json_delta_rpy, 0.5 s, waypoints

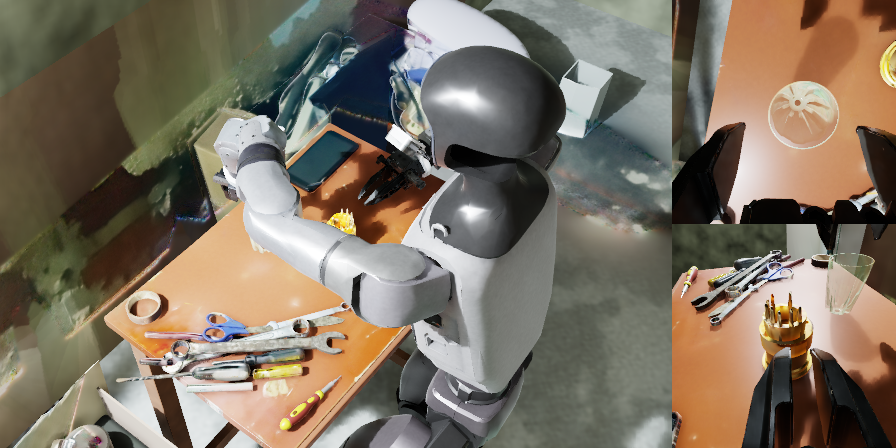R 246 -142 69, 24 95 -22, 97 -25 -2, 12. L 355 -3 104, 7 -22 -97, -96 -27 -1, 71. Camera -278 606 1049, 41 -52 -75, -79 -61 -1

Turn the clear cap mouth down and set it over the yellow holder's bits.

{"right": {"position": {"x": -0.1, "y": 0.3, "z": 0.0}, "rotation": {"roll": 0.0, "pitch": 0.0, "yaw": 0.1}}, "left": {"position": {"x": -0.2, "y": -3.3, "z": -3.5}, "rotation": {"roll": -1.3, "pitch": 0.2, "yaw": 2.6}, "grip": 0.89}}
